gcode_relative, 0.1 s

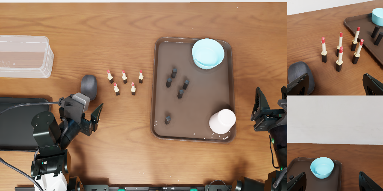R 246 -267 316, 99 3 -17, 3 -100 0, 58. L 272 197 154, 81 -46 -37, -47 -88 5, 60. Camera 26 42 908, 34 0 -94, 0 -100 0

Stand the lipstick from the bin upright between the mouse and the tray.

T1 G91 G1 X0.0 Y0.0 Z0.0 A0.0 B0.0 C0.0 S58.5
T2 G91 G1 X-1.1 Y0.7 Z2.0 A0.1 B-0.2 C-0.2 S60.1
